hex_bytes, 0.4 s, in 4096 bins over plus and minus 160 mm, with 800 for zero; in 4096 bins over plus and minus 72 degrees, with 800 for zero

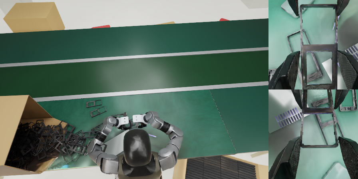R 12 1017 415, -54 84 8, -7 -14 99, 51. L -48 1034 412, 70 70 15, 7 14 -99, 51. Camera 1117, -1 82 57, 100 1 0

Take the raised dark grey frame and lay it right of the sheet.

8048027FA7FF80980181F7FD7FA7FA8068087FC3D5
